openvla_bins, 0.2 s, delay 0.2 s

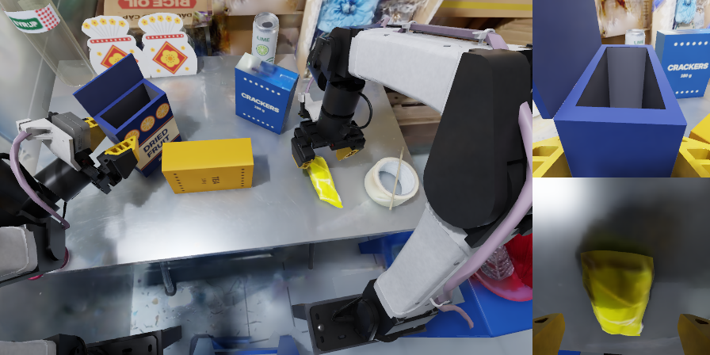R 117 -40 582, -4 58 81, 95 -22 20, 73. L -252 -74 476, 53 -71 47, 83 53 -15, 50. Camera 551, 9 -41 -91

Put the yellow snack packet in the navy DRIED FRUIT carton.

127 131 135 128 128 128 200 128 128 128 128 128 128 107
